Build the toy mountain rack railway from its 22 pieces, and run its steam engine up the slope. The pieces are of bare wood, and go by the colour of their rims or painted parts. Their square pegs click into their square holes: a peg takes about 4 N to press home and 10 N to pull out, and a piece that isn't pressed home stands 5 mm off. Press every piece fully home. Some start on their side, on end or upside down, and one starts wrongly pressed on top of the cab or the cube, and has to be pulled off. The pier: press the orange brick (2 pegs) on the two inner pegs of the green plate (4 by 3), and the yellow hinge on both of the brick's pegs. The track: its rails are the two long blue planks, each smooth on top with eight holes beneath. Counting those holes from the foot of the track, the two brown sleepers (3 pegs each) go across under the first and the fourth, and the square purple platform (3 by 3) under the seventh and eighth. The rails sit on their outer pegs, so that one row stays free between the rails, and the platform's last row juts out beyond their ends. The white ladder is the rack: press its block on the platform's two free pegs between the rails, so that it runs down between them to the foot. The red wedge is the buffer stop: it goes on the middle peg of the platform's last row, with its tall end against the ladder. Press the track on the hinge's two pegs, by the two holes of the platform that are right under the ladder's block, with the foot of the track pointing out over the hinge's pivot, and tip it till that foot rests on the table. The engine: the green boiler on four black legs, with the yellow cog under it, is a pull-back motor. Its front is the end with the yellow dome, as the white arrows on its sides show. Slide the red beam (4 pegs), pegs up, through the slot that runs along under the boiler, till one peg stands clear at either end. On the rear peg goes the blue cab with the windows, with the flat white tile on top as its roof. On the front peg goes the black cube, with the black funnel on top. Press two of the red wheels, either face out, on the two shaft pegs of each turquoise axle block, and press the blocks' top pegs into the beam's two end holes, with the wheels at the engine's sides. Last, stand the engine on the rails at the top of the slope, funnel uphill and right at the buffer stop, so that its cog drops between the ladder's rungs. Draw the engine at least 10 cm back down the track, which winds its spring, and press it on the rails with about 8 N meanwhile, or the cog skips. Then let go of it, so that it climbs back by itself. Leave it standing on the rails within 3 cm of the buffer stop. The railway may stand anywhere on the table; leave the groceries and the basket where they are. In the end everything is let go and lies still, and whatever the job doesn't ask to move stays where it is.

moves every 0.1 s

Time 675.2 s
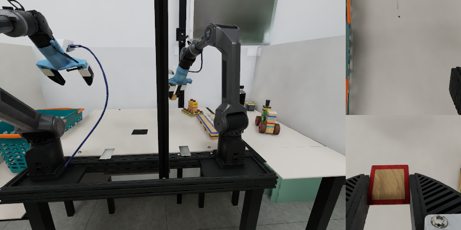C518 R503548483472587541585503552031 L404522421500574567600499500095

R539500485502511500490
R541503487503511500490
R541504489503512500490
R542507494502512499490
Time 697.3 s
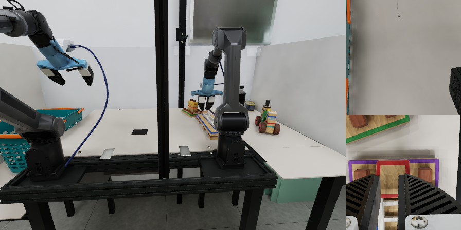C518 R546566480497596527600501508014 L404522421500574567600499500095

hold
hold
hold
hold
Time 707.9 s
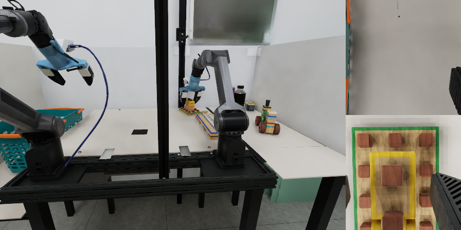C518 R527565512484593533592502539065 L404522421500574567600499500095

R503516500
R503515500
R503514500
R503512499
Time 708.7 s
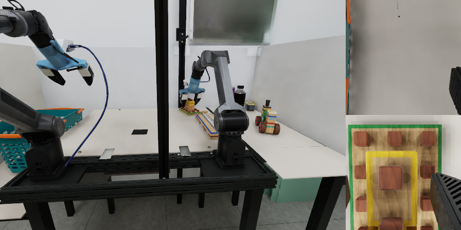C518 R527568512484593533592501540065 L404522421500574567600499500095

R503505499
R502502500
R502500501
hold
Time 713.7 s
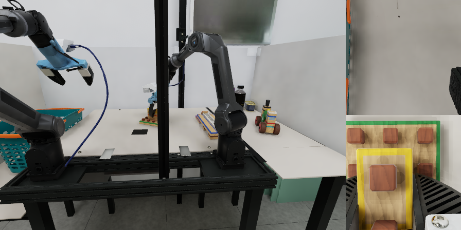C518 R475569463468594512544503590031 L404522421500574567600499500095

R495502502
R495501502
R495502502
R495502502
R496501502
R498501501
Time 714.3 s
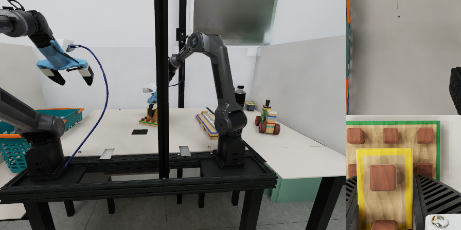C518 R474569463468594514544502590031 L404522421500574567600499500095

hold
hold
R500500500500499500530
R500500500500499500530
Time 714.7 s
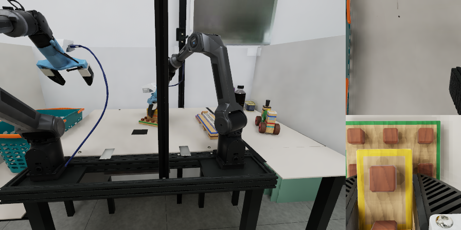C518 R474569463467594514543502590044 L404522421500574567600499500095

R500500500500500500525
R500500500500500500507
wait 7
R501489500
R501478500
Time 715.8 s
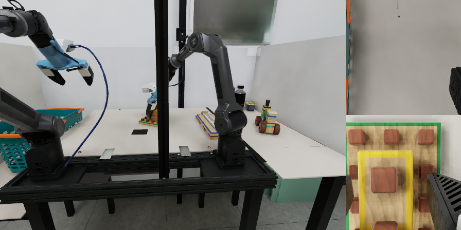C518 R474568463467594513543502590059 L404522421500574567600499500095

R501469499
R502464499
R505462500
R509463500501502500500
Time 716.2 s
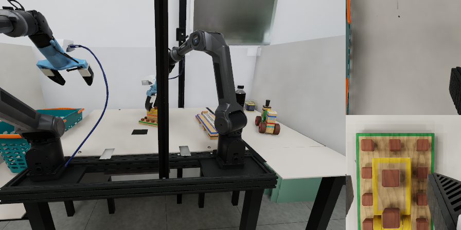C518 R473558463466593513543502590059 L404522421500574567600499500095

R524471500502507500500
R536478500502512501500
R541486501502514501500
R544493501501515500500
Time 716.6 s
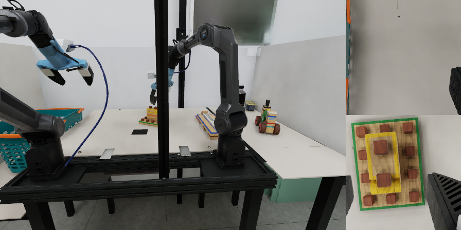C518 R482551463467592518552502585059 L404522421500574567600499500095

R546496502502516500500
R546497501502516500500
R547497501502516500500
R548498500502516500500
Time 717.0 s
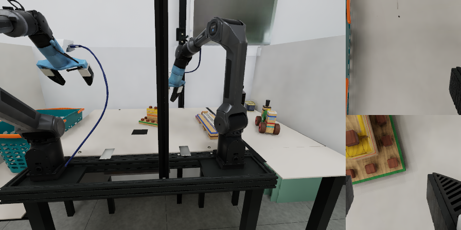C518 R496551462470592524566501575059 L404522421500574567600499500095

R547499500502516500500
R547500499502516500500
R547501498502517500500
R544501498502516500500
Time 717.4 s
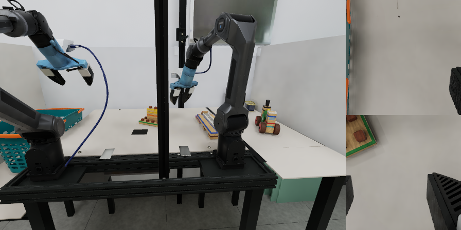C518 R508551461474592529576501564059 L404522421500574567600499500095

R545502497501516500500
R546503496501517500500
R541503496502515500500
R541505495502516500500
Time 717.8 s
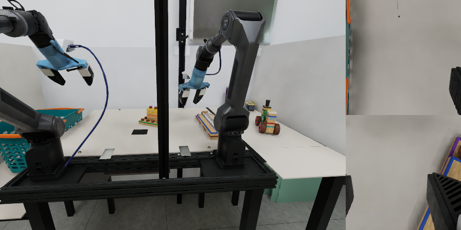C518 R523552459480592535588501548059 L404522421500574567600499500095

R544506495502517500500
R538505496501515500500
R537506495501516499500
R535506495501515499500
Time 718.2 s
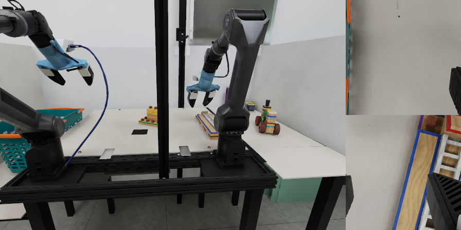C518 R534554457486591538595501533059 L404522421500574567600499500095

R534506495501515499500
R525504496501510499500
R520505497500509500500
R518506497500508500500
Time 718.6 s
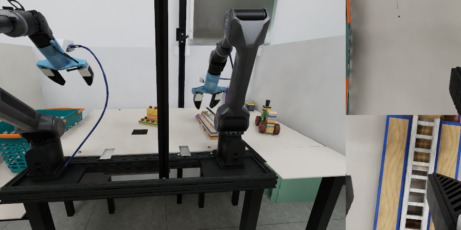C518 R542556456490592539598501521059 L404522421500574567600499500095

R517507497500508500500
R515507497500507500500
R513505498499506499500
R513505498499505499500
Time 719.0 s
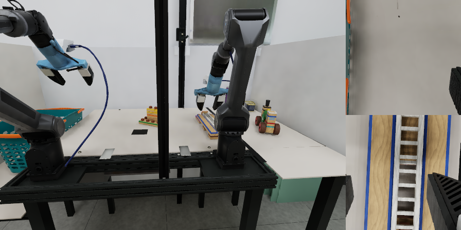C518 R545558456492592539599502515059 L404522421500574567600499500095

R513505497499505499500
R513507497499505499500
R511507497499504500500
R508505498499503500500
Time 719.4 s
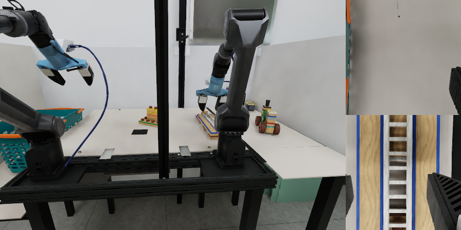C518 R548559455494592539599502511059 L404522421500574567600499500095

R506504498
R504503498
R504503499
R504503499
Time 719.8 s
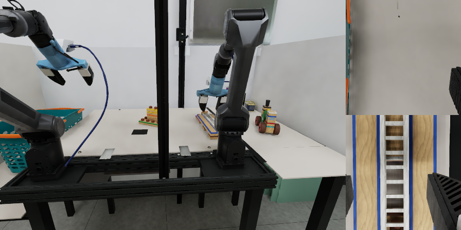C518 R548559455494592539599502510059 L404522421500574567600499500095

R503503499
R502502499
hold
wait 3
R499507500
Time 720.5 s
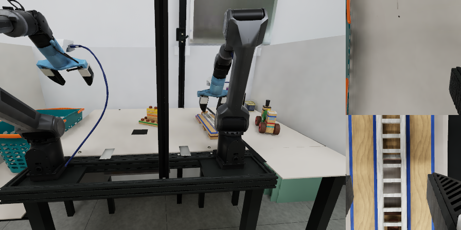C518 R549560455495592539600502509059 L404522421500574567600499500095

R498514500501499499500
R498517500
R498511500
R498508501
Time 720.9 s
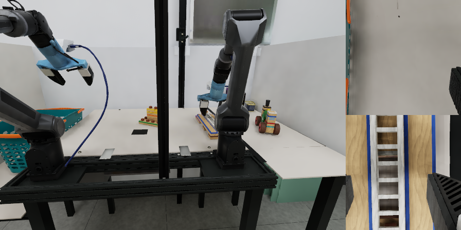C518 R550565454496592539600501509059 L404522421500574567600499500095

R497507502
R497508501
R497509501
R497509500
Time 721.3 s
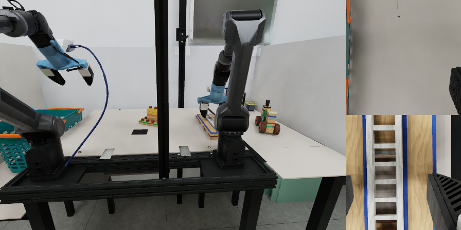C518 R550567454496592539600500509059 L404522421500574567600499500095

R496508501
R496506501
R497503501
R496501500
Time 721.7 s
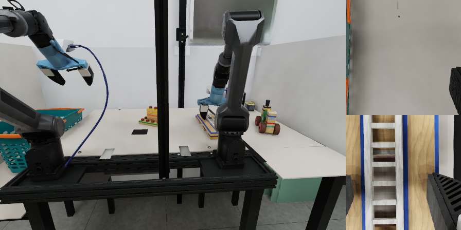C518 R550570455496592539600500509059 L404522421500574567600499500095

R496500500
R496500500
R496499500
R497499500
hold
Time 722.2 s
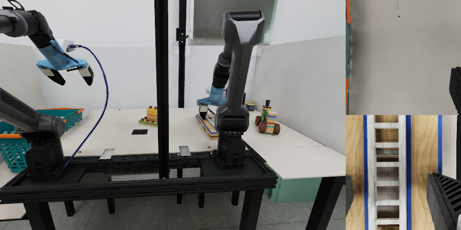C518 R549570455496592539600500510059 L404522421500574567600499500095

hold
hold
R500500500500500500460
R500500500500500500460
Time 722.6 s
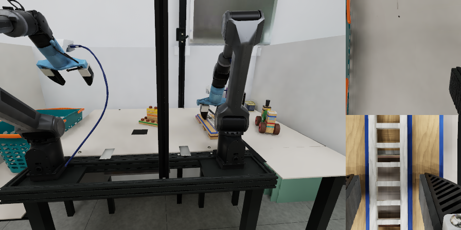C518 R549570455496592539599501510039 L404522421500574567600499500095

R500500500500500500460
R501500500500500500470
R501500500500500500470
R501500500500500500470
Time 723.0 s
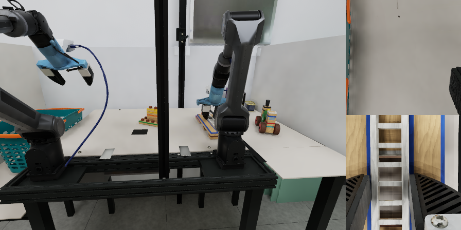C518 R549570455495592539599501510031 L404522421500574567600499500095

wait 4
R493487502501496500490 L512507505496507500500
R487473504503492499490 L524514510492513499500
R478466508503487499490 L529515511495514500500
R470461514505484499490 L527512511502513500500
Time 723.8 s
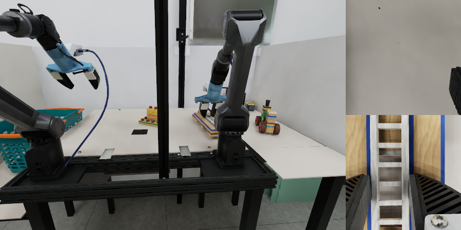C518 R544565454492592537598501520031 L411527424509578561599498488095

R475466516506486499490 L518506510505508500500
R472468515505485500490 L516507510510507501500
R468469514505484500490 L519507510514508500500
R470472512505486500490 L517507509513507500500
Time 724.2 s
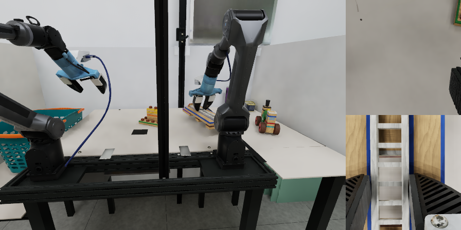C518 R536559457486592538594500535031 L417531426514575565598499480095

R468473511504486500490 L518505510515507499500
R465474510504484500490 L523505512516509499500
R468476509503486500490 L520504511515508499500
R466476508504485501490 L525506512515509498500
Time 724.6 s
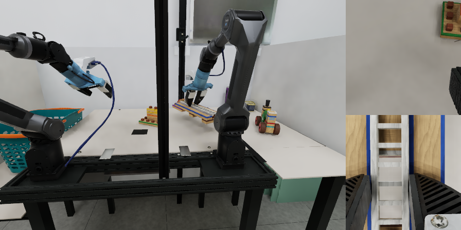C518 R525552459479591536585499552031 L424536430522564574595501470095

R463475507503484501490 L529508513515510498500
R467477507503486501490 L528507512513509497500
R466478505503486501490 L530508513513509497500
R466479504503486500490 L534511514512510497500
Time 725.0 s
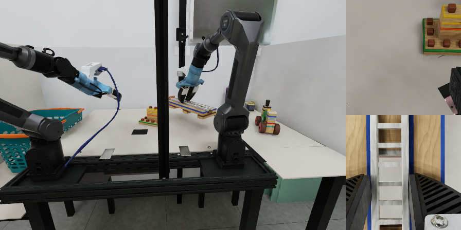C518 R514548460473591532575499566031 L434540433532553579592503460095

R466479503502486500490 L535511513512510496500
R465480501502486501490 L537511513512510495500
R465481500502485501490 L538511513512511493500
R466482499502486501490 L539509511511511492500
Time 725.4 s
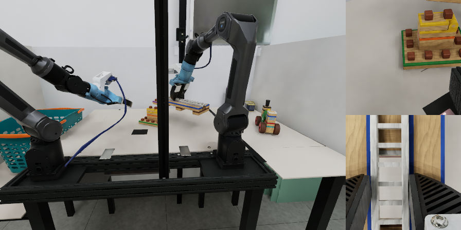C518 R503545459468591526562499578031 L445547438542544579587504451095

R467484498501486500490 L537507507510511490500
R471486498500486500490 L531503506510509489500
R475487499500488500490 L526501504509507490500
R480488499500490500490 L521499502507506492500
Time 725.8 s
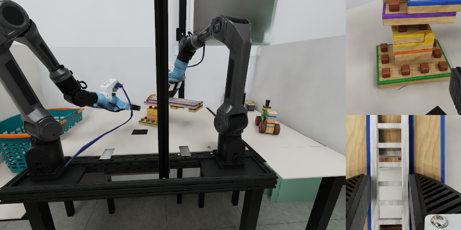C518 R495544458466592519550500587031 L454551440553533578583501444095

R484492500500494501490 L513497501505504495500
R488495500501496501490 L507497499503502497500
R490497500 L504497498
R491497501501498501490 L504498497
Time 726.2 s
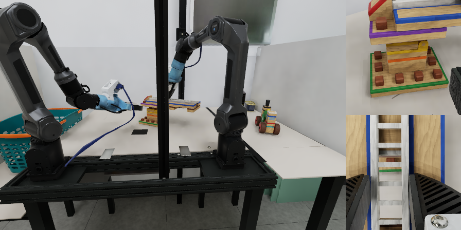C518 R492545457466593515545502589031 L456551441555529578582500443095

R491498502 L503498498
R491498502501498501490 L502498498
R491497503 L501498499
R493496503
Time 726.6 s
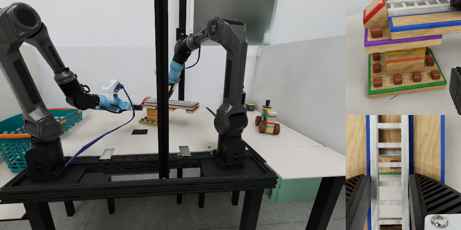C518 R490546456465593514543502590031 L456550440555529578582500442095

R495495503
R496495503
R496495503
R496495503
R496495503
R497495503
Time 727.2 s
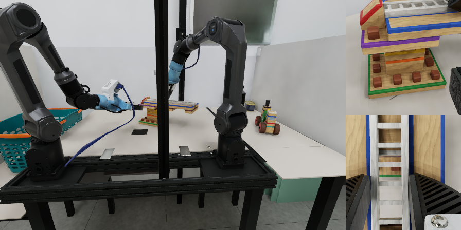C518 R489547456465593514543502590031 L456550440555528578582500442095

R498495503
R499495502
R499496502
R500497501
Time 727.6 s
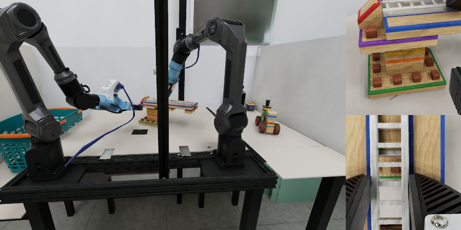C518 R489546457465593514543502590031 L456550440555528578582500442095

R500497501
R500498501
R500498501
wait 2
R500499500
R499500499
R499501499
R499502499
R500503500
R501504499
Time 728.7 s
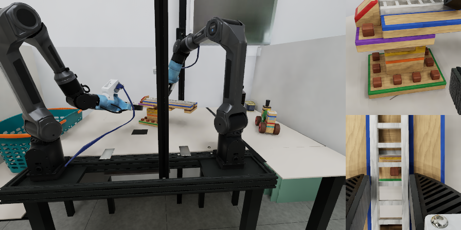C518 R488546457464592515543502590031 L456550440555528578582500442095

R501505499
R501507499
R501508498
R501509498
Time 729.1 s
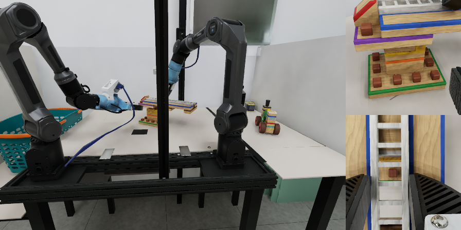C518 R488546458464592516543501590031 L456550440556528578582500442095

R501509498
R501508497
R501507497
R501507497
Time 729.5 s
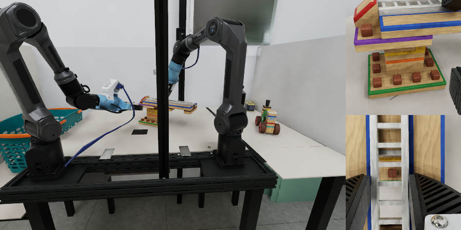C518 R488546458464592516543501590031 L456550440556528578582500442095

R501507497
R501507497
R501505497
R500504498
R501504498
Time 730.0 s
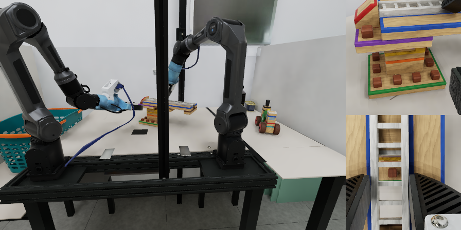C518 R488547458464592516543501590031 L456550440556528578582500442095

R501504498
R501504498
R501503498
R501503498
R501503498
R501503498
R501503498
R501502498
R501502498
R501502498
R501502499
R501502499
R501502499
R501502499
R501502499
R501502499
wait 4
R499497501
R498492502
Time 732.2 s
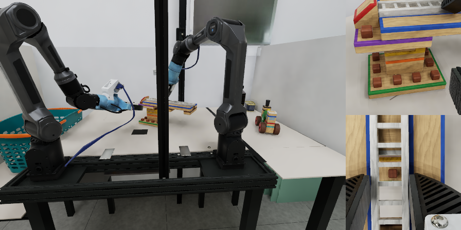C518 R488547458464592516543501590031 L456550440556528578582500442095

R503490501500501499490
R506489501
R506489501
R504490501
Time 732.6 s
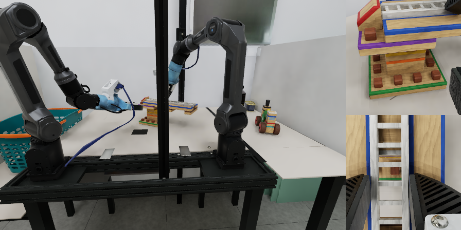C518 R489547456465593514543502590031 L456550440556528578582500442095

R502490503
R498489504503501502490
R496489504504501502490
R496489504504501502490
